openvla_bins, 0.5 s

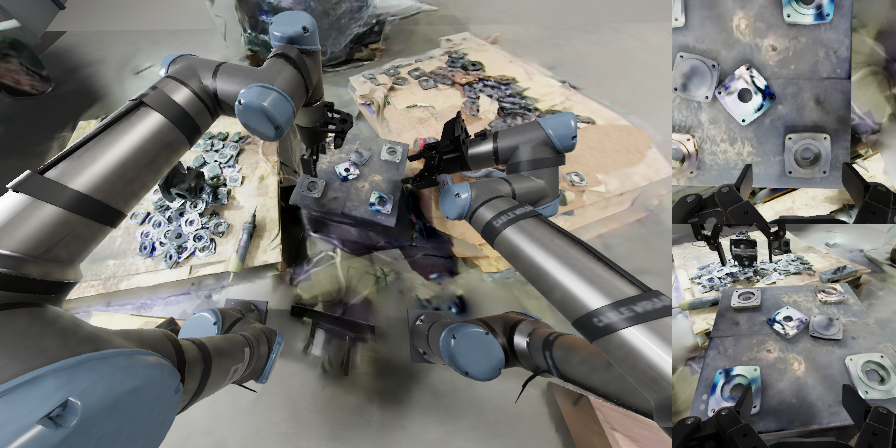R 212 -165 578, -67 1 74, 36 -87 34, 87. L -53 -181 578, 4 38 93, -28 89 -35, 88. Camera 567, -3 -38 -93

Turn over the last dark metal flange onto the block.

128 128 128 128 128 128 255 154 118 147 126 109 81 255
